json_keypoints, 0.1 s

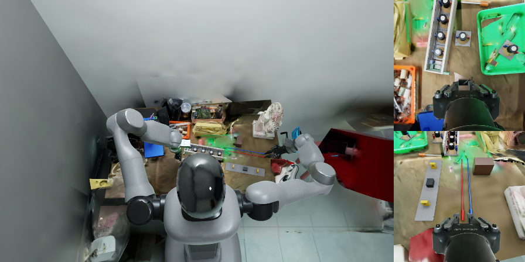R 417 -458 35, 14 55 -82, 97 -25 0, 20. L 415 107 101, 6 -6 -100, -99 9 -6, 25. Camera -193 9 1502, 49 -1 -87, -6 -100 -2
{"right": {"points": [400.7, -523.8, 134.2, 397.6, -452.9, 35.3, 436.8, -463.0, 35.1]}, "left": {"points": [408.4, 114.4, 220.6, 393.3, 108.8, 99.6, 437.6, 104.8, 102.5]}}

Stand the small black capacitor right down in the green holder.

{"right": {"points": [400.6, -523.9, 134.1, 397.5, -452.9, 35.3, 436.8, -463.0, 35.1]}, "left": {"points": [435.7, 90.2, 232.3, 435.5, 89.3, 111.9, 455.2, 86.2, 113.5]}}
